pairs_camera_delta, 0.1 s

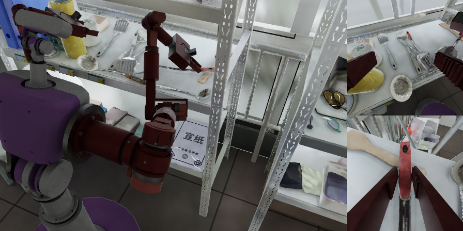R 108 -211 1355, 71 54 45, -3 67 -75, 22. L -360 -367 1289, 55 -4 83, 72 53 -45, 92. Base. Head 0 46. Camera 867, 0 -70 -71

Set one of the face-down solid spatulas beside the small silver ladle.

R: position x=-2 y=+29 z=-33 rotation rx=+1.8 ry=+9.6 rz=+7.2 grip=-22 | L: position x=+0 y=+0 z=+0 rotation rx=+0.0 ry=+0.1 rz=+0.0 | base forward=+0 left=+0 turn_left=+0.0 | head pan=+0.0 tilt=-0.1
